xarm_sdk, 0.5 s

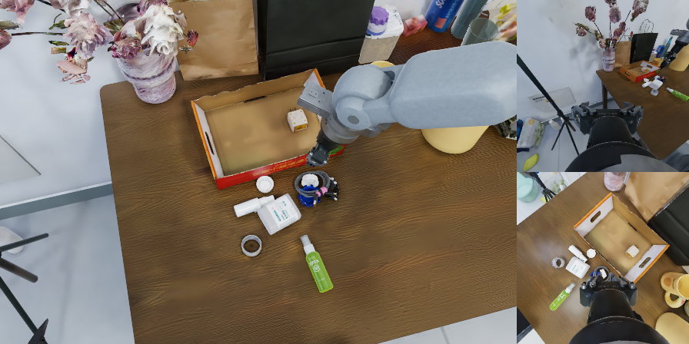R 509 -123 113, 14 14 -98, 75 -67 2, 23. L 309 457 217, 76 -30 -58, -39 -92 -3, 102. Camera 103 96 1047, 40 -10 -91, -24 -97 0
right.set_servo_cartesian([508.9, -123.2, 113.1, 179.1, -11.5, 48.4])
right.set_gripper_position(189)
left.set_servo_cartesian([309.4, 457.3, 217.0, -177.4, -54.4, -25.0])
left.set_gripper_position(850)

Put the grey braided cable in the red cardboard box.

right.set_servo_cartesian([461.9, -115.8, 62.2, 179.6, -10.0, 65.1])
right.set_gripper_position(149)
